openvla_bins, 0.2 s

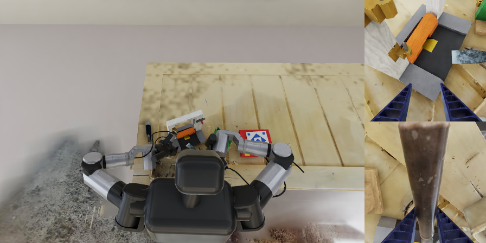R 142 227 1249, -11 48 87, -71 58 -41, 31. L -47 147 1298, 46 -15 87, 78 54 -32, 46. Camera 1269, -2 -51 -86

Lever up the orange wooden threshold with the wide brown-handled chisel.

157 145 125 137 89 85 0 128 128 128 128 128 128 117
